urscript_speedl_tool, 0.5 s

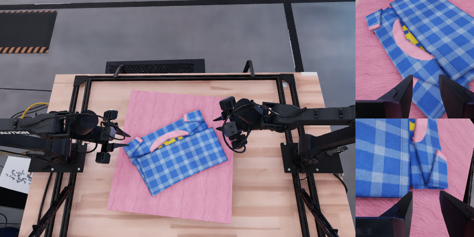R 123 884 369, -67 70 24, -30 -55 78, 27. L -202 860 300, 77 64 2, -11 16 -98, 27. Camera 1043, -2 91 41, 100 3 0

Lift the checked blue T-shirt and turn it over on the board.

speedl(in_tool([0.018, 0.027, 0.033, 0.22, -0.16, -0.42]), a=5) # right
rq_move(173) # right
speedl(in_tool([-0.002, -0.010, 0.015, -0.05, -0.31, 0.18]), a=5) # left
rq_move(173) # left
